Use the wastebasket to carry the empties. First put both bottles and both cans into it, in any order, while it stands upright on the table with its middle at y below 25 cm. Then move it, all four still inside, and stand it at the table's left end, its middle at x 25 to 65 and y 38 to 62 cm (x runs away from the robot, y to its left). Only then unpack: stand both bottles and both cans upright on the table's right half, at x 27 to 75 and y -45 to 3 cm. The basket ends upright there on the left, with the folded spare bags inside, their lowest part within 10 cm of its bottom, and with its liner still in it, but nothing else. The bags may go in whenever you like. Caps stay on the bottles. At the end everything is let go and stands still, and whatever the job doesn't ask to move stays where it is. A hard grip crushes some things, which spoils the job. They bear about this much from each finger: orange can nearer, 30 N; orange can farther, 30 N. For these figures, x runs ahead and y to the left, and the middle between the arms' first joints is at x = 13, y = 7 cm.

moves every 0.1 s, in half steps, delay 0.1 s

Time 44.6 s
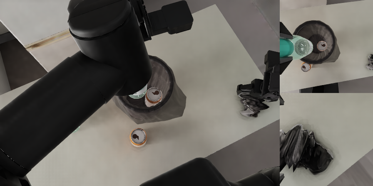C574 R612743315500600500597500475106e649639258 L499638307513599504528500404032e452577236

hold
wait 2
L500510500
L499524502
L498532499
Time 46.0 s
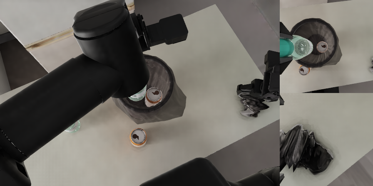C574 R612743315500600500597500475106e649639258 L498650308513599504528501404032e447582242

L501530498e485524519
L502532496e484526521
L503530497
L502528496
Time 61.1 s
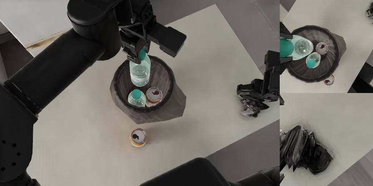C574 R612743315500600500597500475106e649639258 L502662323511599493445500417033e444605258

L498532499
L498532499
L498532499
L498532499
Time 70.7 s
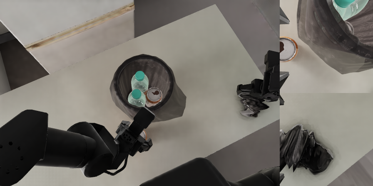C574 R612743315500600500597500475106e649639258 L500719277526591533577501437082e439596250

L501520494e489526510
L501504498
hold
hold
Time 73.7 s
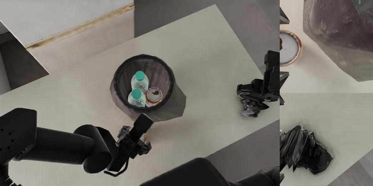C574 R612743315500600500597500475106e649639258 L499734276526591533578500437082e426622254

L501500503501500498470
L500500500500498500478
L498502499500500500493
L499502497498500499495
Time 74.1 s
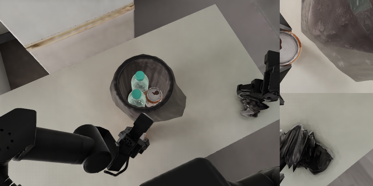C574 R612743315500600500597500475106e649639258 L500734277527590533578500438058e426622254

L499502497498500499495
L499502497499500502495
L499476497499500502505
L499450497
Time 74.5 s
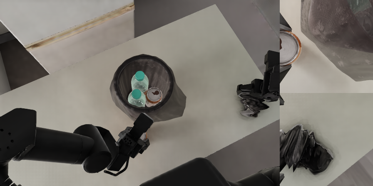C574 R612743315500600500597500475106e649639258 L500734276526591533578500438058e426621253

L500418504
L499402506
L501392507
L503390508
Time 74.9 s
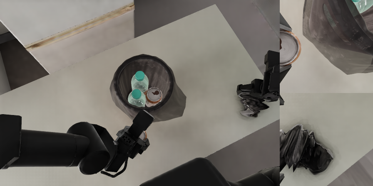C574 R612743315500600500597500475106e649639258 L499719275526591531578499438058e424609247

L503390508
L502388510
L500388509
L501388507
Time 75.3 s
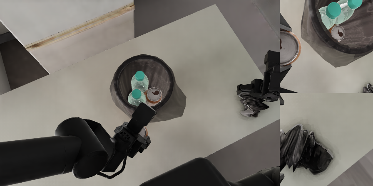C574 R612743315500600500597500475106e649639258 L500698275526591531578499438058e424593234

L500390509
L502388510
L501388512
L500388509
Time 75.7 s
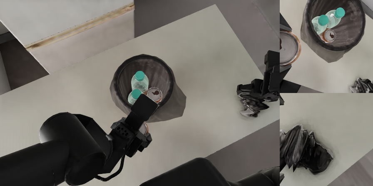C574 R612743315500600500597500475106e649639258 L500677275526591531578499437058e425583220

L500432509
L501474507
hold
hold
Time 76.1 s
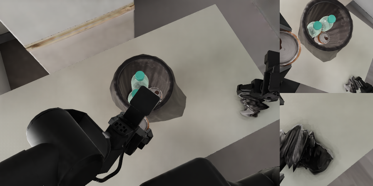C574 R612743315500600500597500475106e649639258 L500666276526591533578500437058e427580214

L503498503e500500500
L509494515502504496500e501502507
L517490530505510494500e502502514
L525488542508516493500e505504522
L532486552509520491500e508504530
L536484560509524489500e511506538
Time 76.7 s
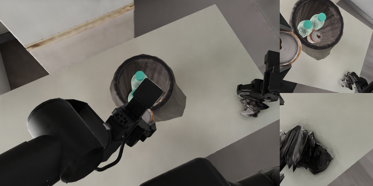C574 R612743315500600500597500475106e649639258 L504663284535588533571499429058e428580218

L539482564509528489500e512508542
L541482565509532489500e514512548
L542484563509534491500e516514551
L540490557507536494500e519518555
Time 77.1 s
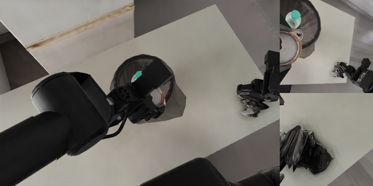C574 R612743315500600500597500475106e649639258 L511660295547583530555499417058e430582226

L535494553505540498500e519520555
L529498548504540500500e519524555
L522504543503540503500e520526553
L515510535501540507500e521526551
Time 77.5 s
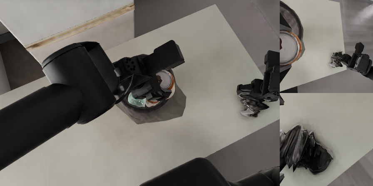C574 R612743315500600500597500475106e649639258 L518659305554582518528502404058e434586236

L508514530500536509500e521528547
L501518527498534510500e518528543
L496520523497530512500e520528539
L493520521497526512500e518526534
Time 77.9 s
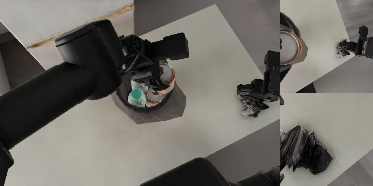C574 R612743315500600500597500475106e649639258 L518663311549587502499502400058e439592246

L491516516497522512500e514524528
L490514513498518510500e512520523
L494510508499512508500e508514517
L498508505500506504500e507508510
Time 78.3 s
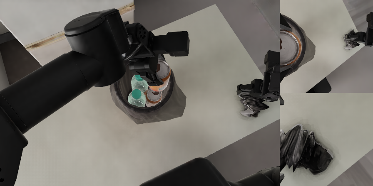C574 R612743315500600500597500475106e649639258 L516665313543590495487500401058e441595250

Le503504503
hold
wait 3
L499512502
L499524502
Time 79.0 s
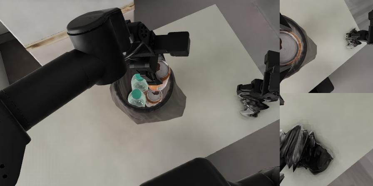C574 R612743315500600500597500475106e649639258 L516666313542591494485500401058e441596252

L498532499
L499532497
L499528497
L501528498e490528513
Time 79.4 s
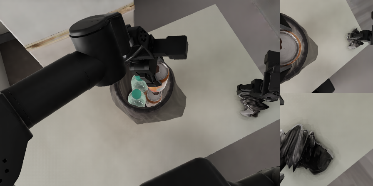C574 R612743315500600500597500475106e649639258 L515672314542591494485500401058e440599253

L501530498e487532514
L503530497
L501530498
L499530497
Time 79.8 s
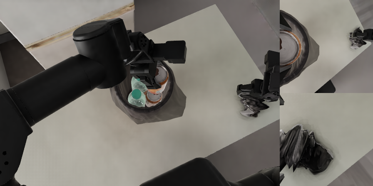C574 R612743315500600500597500475106e649639258 L516678314542591494485501401058e439604255

L499532497
L498532499
L498524499e492524507
L501524498e491528509
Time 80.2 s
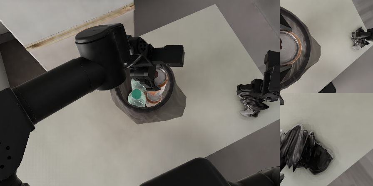C574 R612743315500600500597500475106e649639258 L515683314541591494485501401058e439606256

L503524497
L502528496
L501530498
L499532497
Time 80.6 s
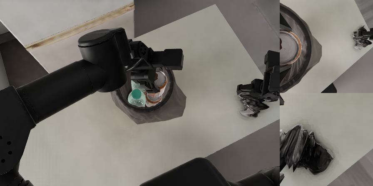C574 R612743315500600500597500475106e649639258 L515688314542591494485501401058e438611258

L499532497
L501530498
L501530498e494532508
L501530498e492534507
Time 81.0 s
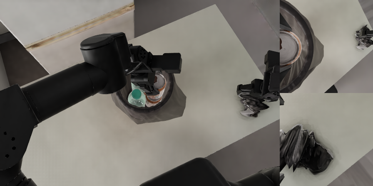C574 R612743315500600500597500475106e649639258 L515694314541591494485501401058e437614259

L502530496
L501526498
L501520498
L500514500
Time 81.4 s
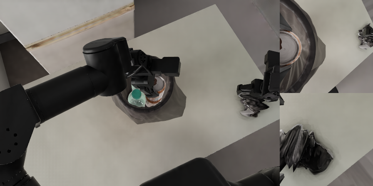C574 R612743315500600500597500475106e649639258 L515700313542591494485500401058e436619260

L500512500
L500512500
L500508500500500500516e495516502
L500502500500502500516e496514500
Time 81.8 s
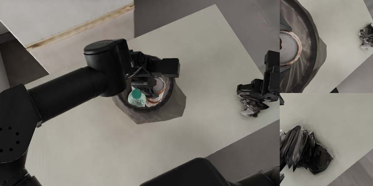C574 R612743315500600500597500475106e649639258 L515702313541591494485500401059e436620261

L501498498498500499512
hold
hold
hold
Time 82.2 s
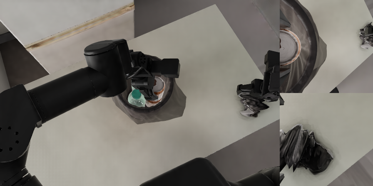C574 R612743315500600500597500475106e649639258 L515702313542591493485500401073e436621261

hold
L500478500
L500456500
L501438503501500498483
L501432503500500500483
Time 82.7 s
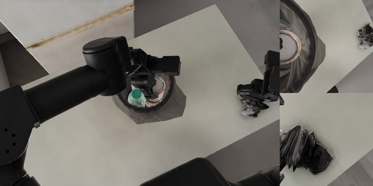C574 R612743315500600500597500475106e649639258 L515697313542591493485499401071e436619260

L500458500502500501488
L501484503
hold
hold
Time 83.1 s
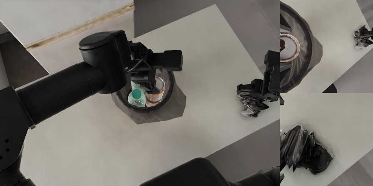C574 R612743315500600500597500475106e649639258 L516690314542591494485500401057e436615259

hold
L500500500e500500500
L504498502500496496500e498500499
L507496508501490492500e497498497
L509496513502484490500e495498496
L510492516503480488500e494496495
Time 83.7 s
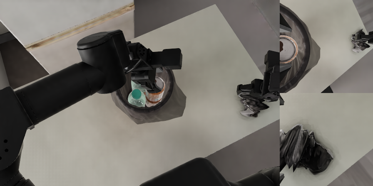C574 R612743315500600500597500475106e649639258 L517689315546589498492502400057e435615258

L511490520502476486500e493494492
L506488525502470486500e491494491
L502488529502466486500e489494491
L497486531502462486500e487492490
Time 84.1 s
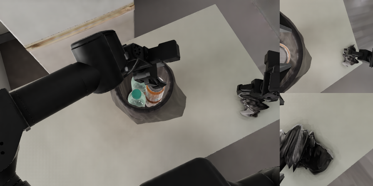C574 R612743315500600500597500475106e649639258 L519687320554584508510503401057e434614257

L490488533502458486500e486492487
L481488533500454489500e486492487
L473492532500452491500e486492487
L467492529498452495500e486492487
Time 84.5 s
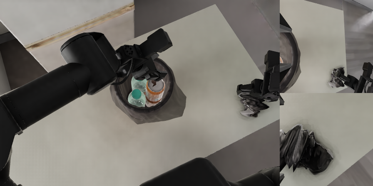C574 R612743315500600500597500475106e649639258 L516684328556578530546501411057e431613254

L456498524495450496500e486492487
L450500519492450499500e487492485
L442504511490452502500e487492485
L442504502489454504500e487492485
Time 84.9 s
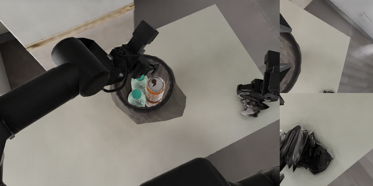C574 R612743315500600500597500475106e649639258 L506684332543579544575497434057e428611252

L439508494487454505500e487492485
L439510486486458507500e489494486
L441510480485462509500e489494486
L445508475484466510500e490494489
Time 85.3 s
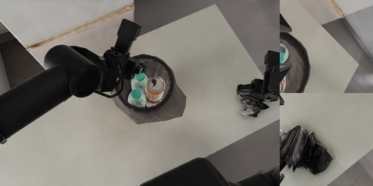C574 R612743315500600500597500475106e649639258 L495686331526584547591495458057e426610250

L451506472484472510500e492496490
L458504472485476509500e492496490
L464504473486478507500e493496490
L471504476489484506500e494496493
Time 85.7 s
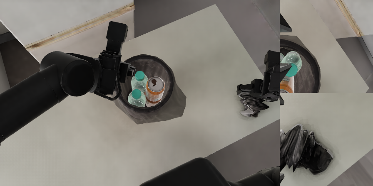C574 R612743315500600500597500475106e649639258 L484687324510591540598498480057e424609248

L480502482493490506500e496498494
L487500490497494503500e497498497
L495500496e499498497
hold
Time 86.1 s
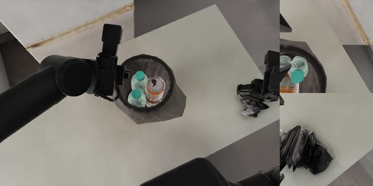C574 R612743315500600500597500475106e649639258 L482688322506593537599500484057e424609247

hold
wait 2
L500508500
L500516500
L500522500
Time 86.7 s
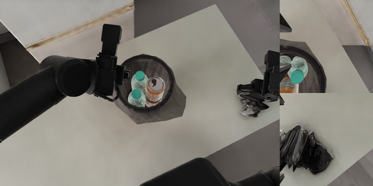C574 R612743315500600500597500475106e649639258 L481688322506593537599500485057e424609247

L501522498
L501522498
L501524498
L501524498
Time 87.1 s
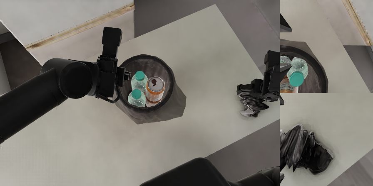C574 R612743315500600500597500475106e649639258 L481693322506593537599500485057e423611247

L501522498
L501522498
L501522498
L501520498
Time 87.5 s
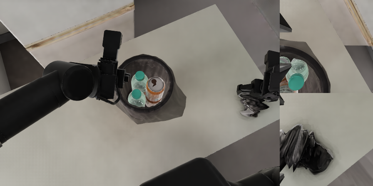C574 R612743315500600500597500475106e649639258 L481697322506593537599500485057e423613248

L503518499
L503516499
L503516499
L501514498
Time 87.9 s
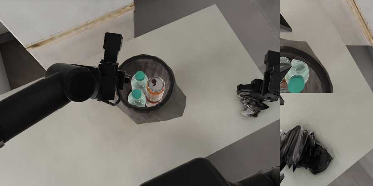C574 R612743315500600500597500475106e649639258 L481699322506593537599500485057e423615249

L501514498
L501512498
L500512500
L502512501
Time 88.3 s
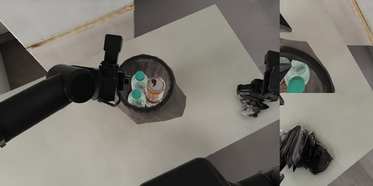C574 R612743315500600500597500475106e649639258 L481701322506593537599500485057e423616249

L503512499
L500512500
L500512500
L501512498
